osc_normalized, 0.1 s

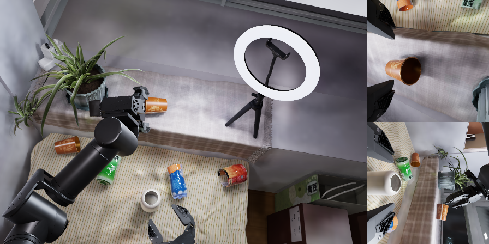R 343 -25 137, 76 65 -9, 65 -76 0, 82. L 658 73 259, 46 -29 -84, 89 20 41, 82. Camera 167 24 1144, 47 -8 -88, 11 -98 15

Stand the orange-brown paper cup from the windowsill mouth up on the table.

[0.000, 0.000, 0.000, 0.000, 0.000, 0.000, -1.00, 0.031, -0.017, -0.016, -0.010, 0.003, -0.002, -1.00]
